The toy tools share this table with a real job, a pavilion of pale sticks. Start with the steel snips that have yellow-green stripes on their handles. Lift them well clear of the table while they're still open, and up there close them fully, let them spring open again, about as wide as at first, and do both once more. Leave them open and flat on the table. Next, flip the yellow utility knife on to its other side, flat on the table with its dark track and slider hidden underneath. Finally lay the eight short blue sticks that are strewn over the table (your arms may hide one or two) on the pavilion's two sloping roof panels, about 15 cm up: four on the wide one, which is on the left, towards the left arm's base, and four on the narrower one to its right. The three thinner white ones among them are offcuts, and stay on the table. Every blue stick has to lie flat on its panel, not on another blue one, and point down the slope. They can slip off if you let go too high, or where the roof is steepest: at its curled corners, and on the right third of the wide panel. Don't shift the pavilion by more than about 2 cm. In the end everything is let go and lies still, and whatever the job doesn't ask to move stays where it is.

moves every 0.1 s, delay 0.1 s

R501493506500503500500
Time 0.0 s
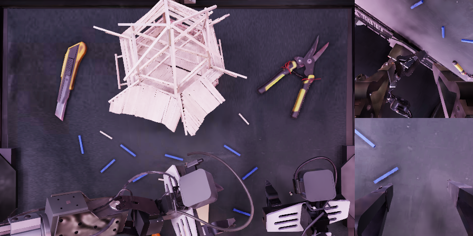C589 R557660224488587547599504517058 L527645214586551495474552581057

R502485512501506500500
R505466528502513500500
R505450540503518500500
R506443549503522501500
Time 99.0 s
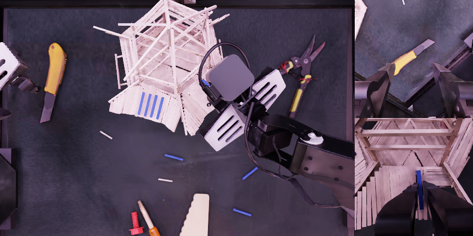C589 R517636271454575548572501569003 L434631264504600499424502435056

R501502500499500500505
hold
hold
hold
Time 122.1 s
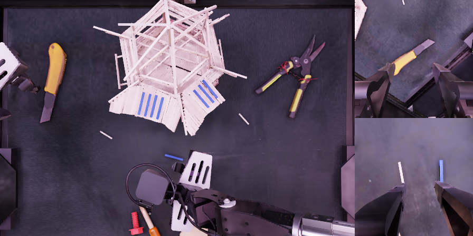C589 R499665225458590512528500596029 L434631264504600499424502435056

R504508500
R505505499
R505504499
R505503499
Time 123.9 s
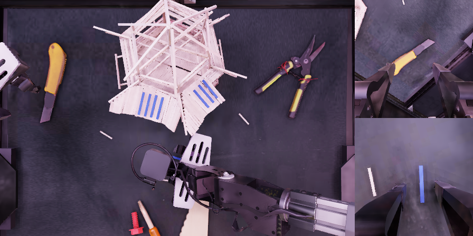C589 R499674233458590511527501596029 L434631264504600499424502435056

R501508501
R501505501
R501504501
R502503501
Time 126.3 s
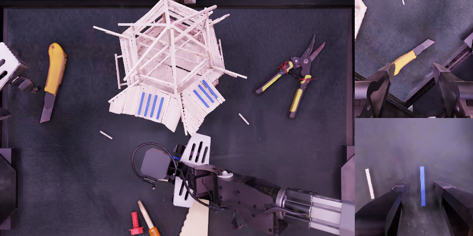C589 R499676233458590511527501596029 L434631264504600499424502435056

R501502501499500500476
R502502502500500499487
R502502502
R502502503
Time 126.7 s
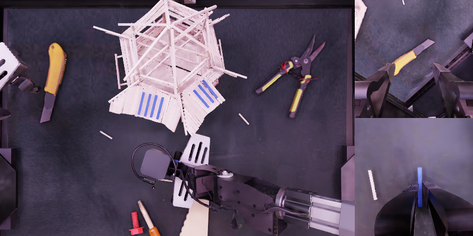C589 R499676232457590510527502596003 L434631264504600499424502435056

R502502503
R502502503
R501499502
R500496502
R498490502500500501500
R496484501
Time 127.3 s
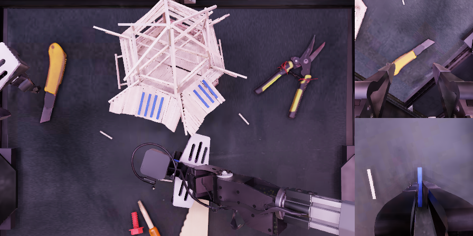C589 R499676232458590511527501596003 L434631264504600499424502435056

R494474491501500503500
R493464481500501504500
R493446467501503506500
R495434455501505506500
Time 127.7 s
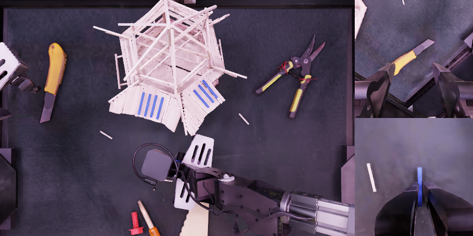C589 R501672231460591512530500595002 L434631264504600499424502435056

R499425461502507508500
R504423472502508509500
R516423492503510509500
R527423508503511510500
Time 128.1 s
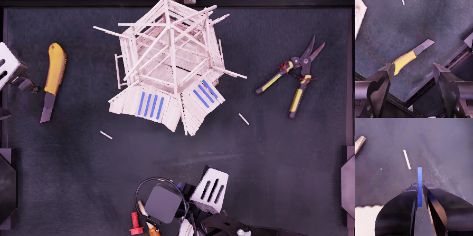C589 R504652220458589519540499592002 L434631264504600499424502435056

R536425517503511510500
R542431520503511508500
R534446527503511507500
R525460533503511507500
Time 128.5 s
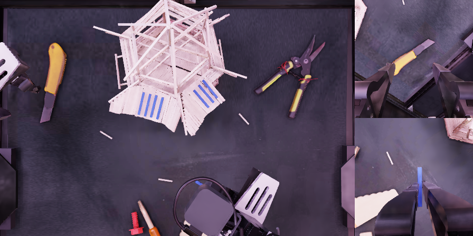C589 R517627228454584529554500584002 L434631264504600499424502435056

R507484548503511506500
R494500557503511506500
R485511561504511506500
R482516560504510505500
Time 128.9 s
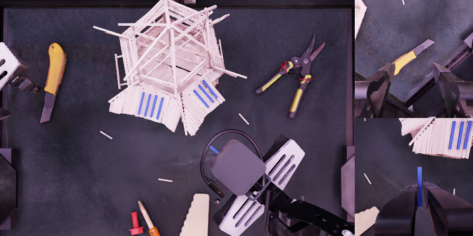C589 R518625247454580540566500575002 L434631264504600499424502435056

R482519547503507505500
R483519538502505504500
R485514521502502504500
R489511509501500503500
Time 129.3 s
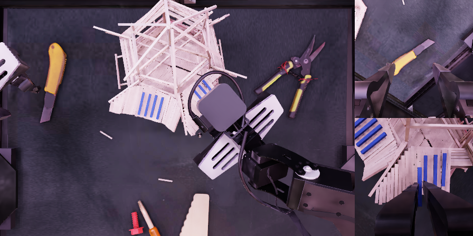C589 R514634261456578545572500570002 L434631264504600499424502435056

R491505502501499503500
R494505500
R495503500
R495500499
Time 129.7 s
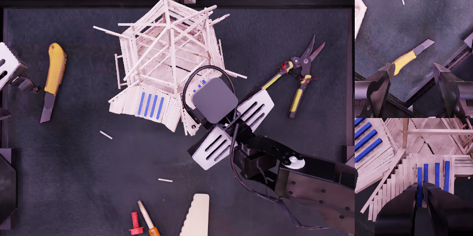C589 R512637263455577546572500569002 L434631264504600499424502435056

R496499498
R497497498
R497496498
R497496498
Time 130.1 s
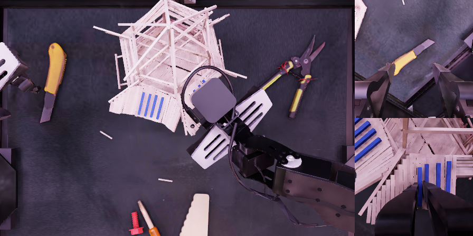C589 R512638263455576546572500569002 L434631264504600499424502435056

R497495498
R497495498
R497496498
R498496498
R498496499
R499497500
R499497500
R499497500
R499497500
R499498500
hold
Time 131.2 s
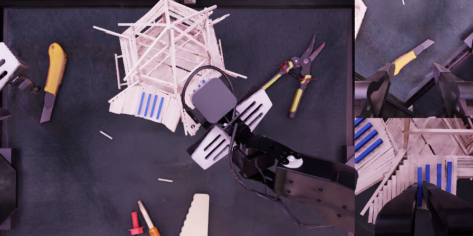C589 R512638263455576546572501570002 L434631264504600499424502435056

hold
R499499500500500500507
R499499500500500500507
R500499500500500500505
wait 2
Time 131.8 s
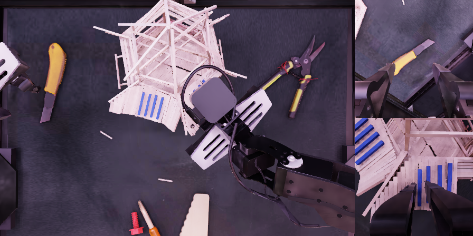C589 R512637263454576546572501569007 L434631264504600499424502435056

hold
R500499500
R499496500
R499488499500500502500
R499482498
R501469490504499502540
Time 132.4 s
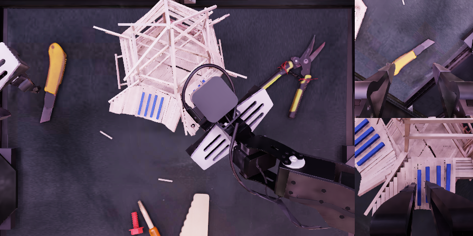C589 R512634263454576546572502569007 L434631264504600499424502435056

R504461483507498500540
R507451476511496500537
R510446475513496500517
R511456483511497501507
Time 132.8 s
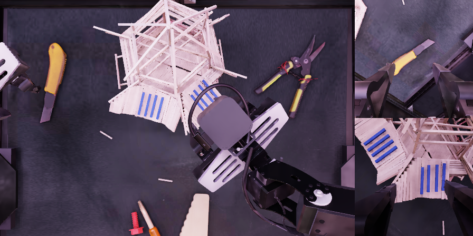C589 R513621257452571551570496571053 L434631264504600499424502435056

R510467491508498501500
R506483499504500500500
R503493502
hold
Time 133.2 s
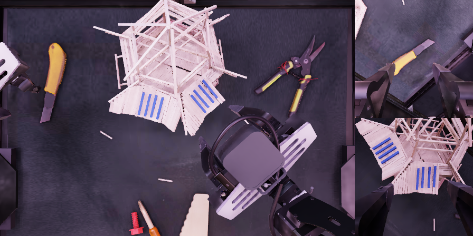C589 R517610253450566556569491572057 L434631264504600499424502435056

hold
hold
hold
hold
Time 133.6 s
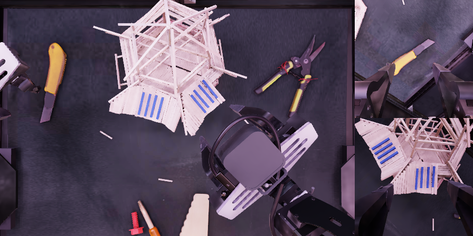C589 R517610254450566556569491572057 L434631264504600499424502435056

R499502500
R499502500
hold
hold
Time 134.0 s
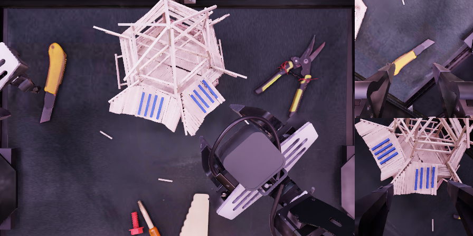C589 R517610254450566556569490572057 L434631264504600499424502435056

hold
hold
hold
hold
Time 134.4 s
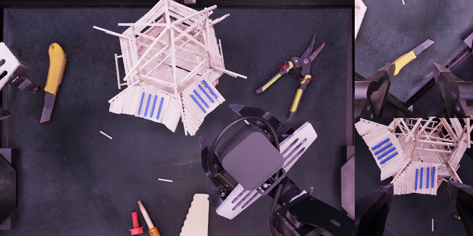C589 R517610254450566556568490572057 L434631264504600499424502435056

done
